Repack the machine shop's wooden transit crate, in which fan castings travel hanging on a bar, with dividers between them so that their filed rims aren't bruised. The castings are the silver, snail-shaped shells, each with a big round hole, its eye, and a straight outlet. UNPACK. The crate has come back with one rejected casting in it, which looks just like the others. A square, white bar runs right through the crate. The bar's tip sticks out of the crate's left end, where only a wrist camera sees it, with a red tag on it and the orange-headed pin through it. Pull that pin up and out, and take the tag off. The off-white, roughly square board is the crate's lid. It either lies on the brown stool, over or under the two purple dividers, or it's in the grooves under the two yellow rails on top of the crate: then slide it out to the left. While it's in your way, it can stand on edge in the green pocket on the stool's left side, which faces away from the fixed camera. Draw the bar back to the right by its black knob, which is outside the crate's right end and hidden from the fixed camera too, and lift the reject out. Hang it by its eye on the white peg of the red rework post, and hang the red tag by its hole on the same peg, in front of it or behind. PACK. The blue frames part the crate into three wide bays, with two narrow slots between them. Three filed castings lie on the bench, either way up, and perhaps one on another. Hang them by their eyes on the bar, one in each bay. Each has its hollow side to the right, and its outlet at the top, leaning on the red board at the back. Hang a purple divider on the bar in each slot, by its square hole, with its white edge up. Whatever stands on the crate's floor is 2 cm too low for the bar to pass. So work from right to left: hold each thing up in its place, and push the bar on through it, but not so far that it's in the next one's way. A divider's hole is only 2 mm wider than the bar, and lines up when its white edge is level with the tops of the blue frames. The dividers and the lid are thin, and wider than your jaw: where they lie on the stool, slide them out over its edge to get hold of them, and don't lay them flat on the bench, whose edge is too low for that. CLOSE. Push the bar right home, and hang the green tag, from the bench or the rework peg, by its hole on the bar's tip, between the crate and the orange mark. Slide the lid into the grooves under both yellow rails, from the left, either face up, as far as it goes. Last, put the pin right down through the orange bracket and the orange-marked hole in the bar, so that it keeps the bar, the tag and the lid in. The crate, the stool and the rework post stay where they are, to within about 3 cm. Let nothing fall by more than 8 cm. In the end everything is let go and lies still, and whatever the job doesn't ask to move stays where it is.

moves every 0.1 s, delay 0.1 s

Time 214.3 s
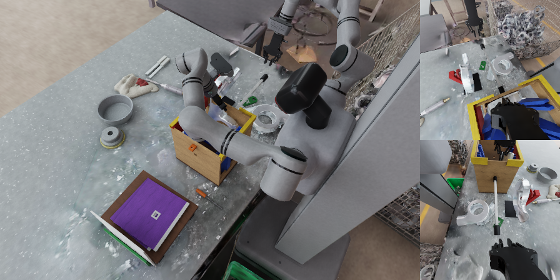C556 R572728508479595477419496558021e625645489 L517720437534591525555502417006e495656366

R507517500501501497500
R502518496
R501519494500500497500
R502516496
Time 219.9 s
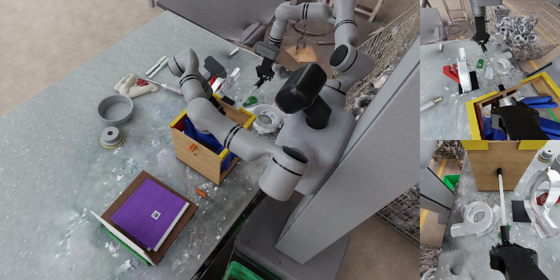C556 R564742493485597479420500560006e623650489 L515724437540590519555493417043e500654372

L489471497
L477465490500493501500
L470468485498486501500
L466475481497484501500
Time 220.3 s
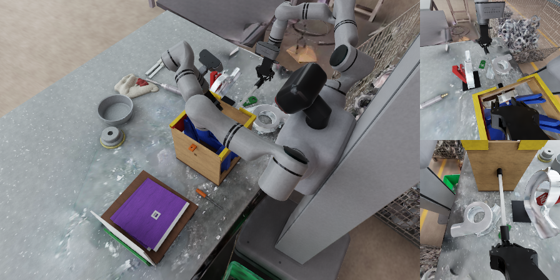C556 R564742493485597479420500560006e623650489 L506712432537590522565492424043e497650368

L468481481497483501500
L478487486498488501500
L477490484498488501500
L474491481498484501500
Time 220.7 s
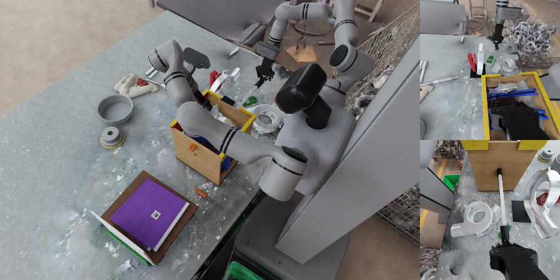C556 R564742493485597479420500560006e623650489 L498708427533591525576490436043e492647361

L478493484498488501500
L478496483498488502500
L475497479497484502500
L478498483499488501500
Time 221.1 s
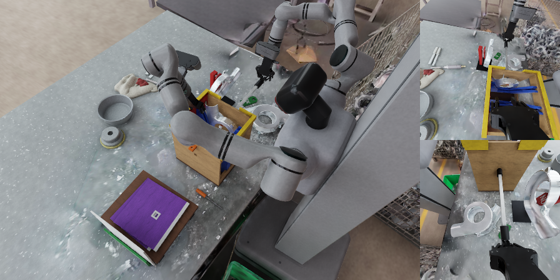C556 R564742493485597479420500560006e623650489 L489706420526593527588489454043e489646353

L479500483499488502500
L476501478498484502500
L480501482498488502500e495506483
L480502482498487502500e496507483
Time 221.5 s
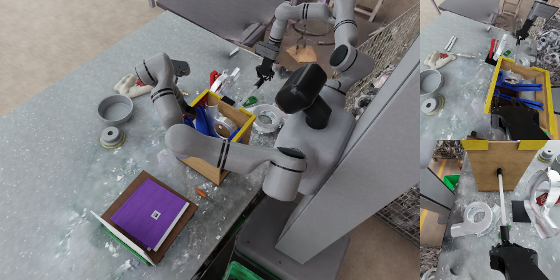C556 R564742493485597479420500560006e623650489 L481706413519594530595491471043e486647343

L480505477498484501500
L473505471498481502500
L474504472498480503500
L476503472498480503500
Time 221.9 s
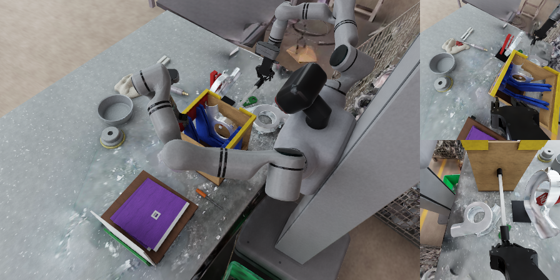C556 R564742493485597479420500560006e623650489 L474708404509595530600491496043e485648334

L477503472498480503500
L479504472498480503500
L481505473498481503500
L483507472498481502500
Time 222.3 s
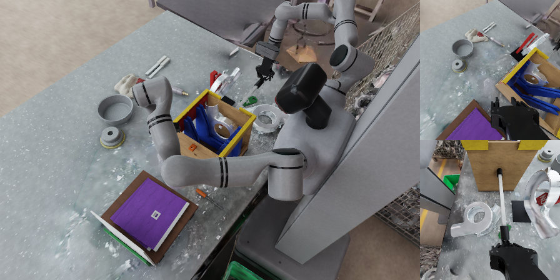C556 R564742493485597479420500560006e623650489 L466710393498596529597495524043e485648324

L484509471498480502500
L485514470498480502500
L486517469498481502500e505511477
L489520469499482502500e506513478
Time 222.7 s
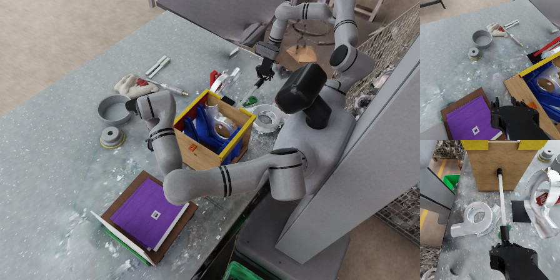C556 R564742493485597479420500560006e623650489 L460716381487596524585498553043e487651314

L492521473499484501500
L493517478499488500500
L494513483499491501500
L495512485499492501500
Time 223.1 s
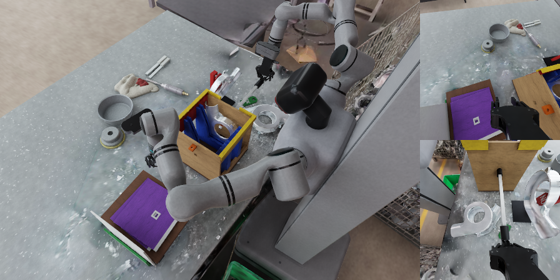C556 R564742493485597479420500560006e623650489 L458722374484596521576498565043e489654309

L496510487499494501500
L496508490499495500500
L497506492499496500500
L498505493499496500500
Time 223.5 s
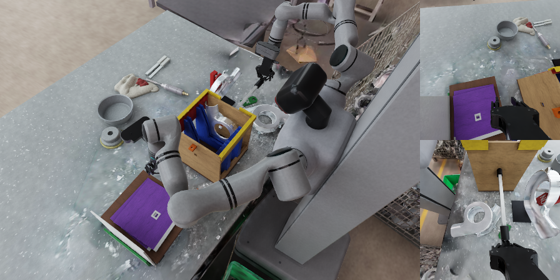C556 R564742493485597479420500560006e623650489 L457725370482597519570499571043e490655306

L499505494500497501500
L498505494500497501500
L497505493499497500500
L498503495
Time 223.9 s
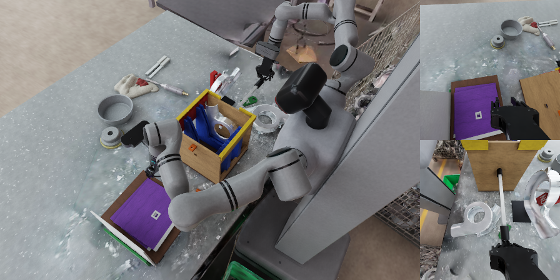C556 R564742493485597479420500560006e623650489 L457727368481597518568500574043e490656305

L499502497
L499501498
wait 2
L487508495501497501500
L474515490501495502500
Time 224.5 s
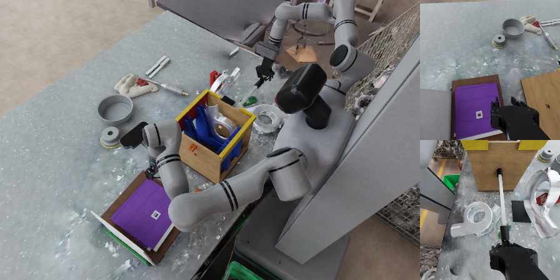C556 R564742493485597479420500560006e623650489 L455728368480596518567500575043e491657305

L477514489501495502500
L478514492501496502500
L473516491501495502500
L477514491501496501500
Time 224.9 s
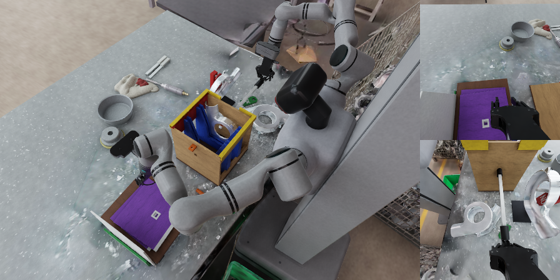C556 R564742493485597479420500560006e623650489 L444734363476595518561501579043e491660304

L477514492501496501500
L473516491502495502500
L478514492501496502500
L478514492501496501500
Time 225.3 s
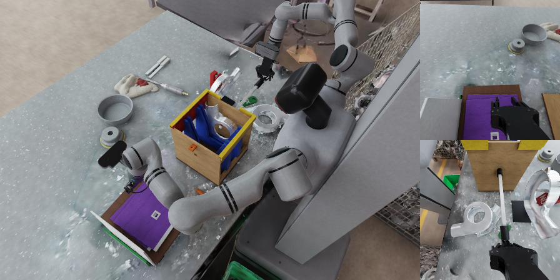C556 R564742493485597479420500560006e623650489 L434740360473595518556500583043e491664306

L473516491501495502500
L477513493501496502500
L491514498
L498516501
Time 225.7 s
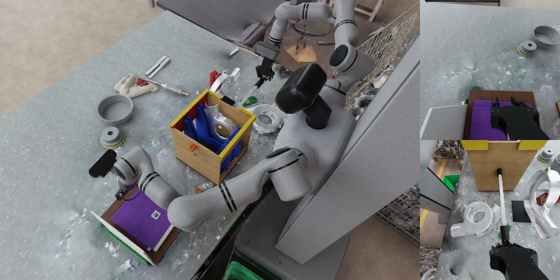C556 R564742493485597479420500560006e623650489 L426746357470594518552500585043e491667308

L502516499
L502513497
L503509497
L504507497
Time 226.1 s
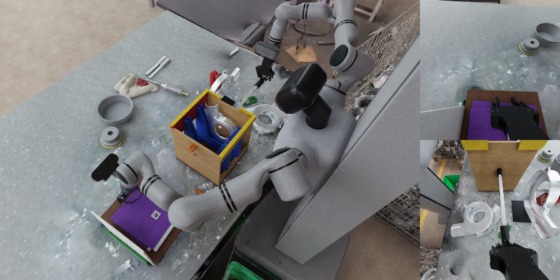C556 R564742493485597479420500560006e623650489 L427751357470594518553500585043e491670308

L504504496
L504503496
L506501495e505505493
L507500493
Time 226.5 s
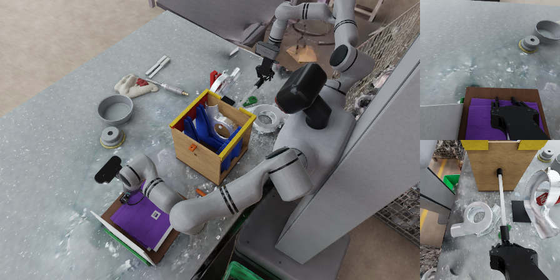C556 R564742493485597479420500560006e623650489 L429752356470594518553500585043e493671306

L509502492
L510502491
L512501488
L514502486499501500500
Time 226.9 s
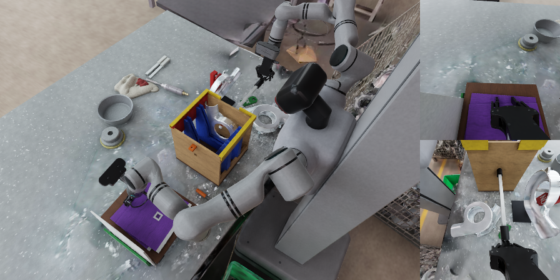C556 R564742493485597479420500560006e623650489 L434753353470594519553500585043e496672301

L515502485499502500500
L514501486
L512502488499501499500
L508502492
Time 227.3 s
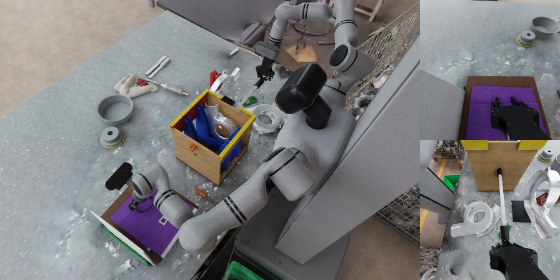C556 R564742493485597479420500560006e623650489 L438753350470593520555500583043e498671296

L507501492
L508501492
L508501492
L507501493
